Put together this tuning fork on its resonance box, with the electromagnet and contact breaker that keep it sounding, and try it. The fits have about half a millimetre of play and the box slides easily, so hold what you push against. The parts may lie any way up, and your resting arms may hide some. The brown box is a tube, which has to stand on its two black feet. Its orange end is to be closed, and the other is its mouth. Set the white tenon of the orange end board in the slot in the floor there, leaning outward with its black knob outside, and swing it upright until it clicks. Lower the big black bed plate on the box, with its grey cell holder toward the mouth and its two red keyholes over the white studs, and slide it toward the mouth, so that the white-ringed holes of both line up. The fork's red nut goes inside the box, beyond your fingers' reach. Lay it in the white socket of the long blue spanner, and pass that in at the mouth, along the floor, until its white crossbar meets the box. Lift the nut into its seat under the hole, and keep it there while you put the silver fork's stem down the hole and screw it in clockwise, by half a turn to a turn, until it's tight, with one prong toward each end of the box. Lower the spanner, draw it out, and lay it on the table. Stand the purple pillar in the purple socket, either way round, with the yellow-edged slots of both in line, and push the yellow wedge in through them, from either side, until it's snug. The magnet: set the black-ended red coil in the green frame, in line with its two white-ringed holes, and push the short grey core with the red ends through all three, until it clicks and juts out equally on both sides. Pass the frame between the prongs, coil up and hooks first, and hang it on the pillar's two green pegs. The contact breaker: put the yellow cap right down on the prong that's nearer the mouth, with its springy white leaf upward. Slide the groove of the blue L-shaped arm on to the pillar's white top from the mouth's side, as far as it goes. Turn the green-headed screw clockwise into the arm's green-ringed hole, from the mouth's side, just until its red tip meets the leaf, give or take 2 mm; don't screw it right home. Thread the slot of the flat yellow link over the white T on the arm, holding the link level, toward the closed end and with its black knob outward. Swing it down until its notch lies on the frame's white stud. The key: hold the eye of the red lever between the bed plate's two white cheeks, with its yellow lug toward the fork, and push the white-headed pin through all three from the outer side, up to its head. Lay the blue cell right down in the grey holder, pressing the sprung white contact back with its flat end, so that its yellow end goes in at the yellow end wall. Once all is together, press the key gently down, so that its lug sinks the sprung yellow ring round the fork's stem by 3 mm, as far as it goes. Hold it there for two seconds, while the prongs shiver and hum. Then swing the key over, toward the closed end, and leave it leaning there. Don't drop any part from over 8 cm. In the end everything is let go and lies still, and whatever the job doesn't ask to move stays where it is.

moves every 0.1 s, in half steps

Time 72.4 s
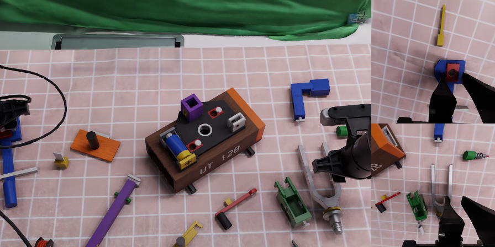C560 R570703338498598519599500511034 L407708366493596526597500524037

L505458486
L503468490
L503480492
L502486496
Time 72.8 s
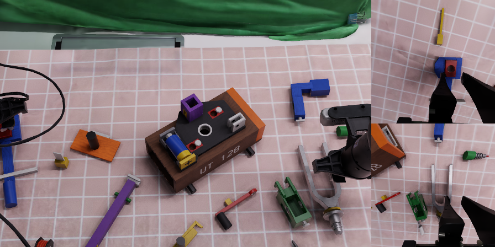C560 R570703338498598519599500511034 L408705365493596526597500524037

L502488498
L502488498
L502488498
L502488500
